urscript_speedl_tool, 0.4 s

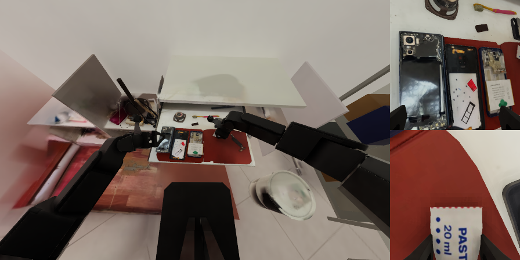R 146 573 300, -14 99 8, 51 1 86, 40. L -181 467 229, 48 70 52, 87 -47 -17, 83. Base. Camera 593, 0 87 50, 100 0 0

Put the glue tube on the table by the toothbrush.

speedl(in_tool([0.006, -0.010, -0.014, 0.04, -0.09, 0.00]), a=5) # right
rq_move(167) # right
speedl(in_tool([0.000, 0.000, 0.000, 0.00, 0.00, 0.00]), a=5) # left
rq_move(42) # left
set_base([0.000, 0.000, 0.000])
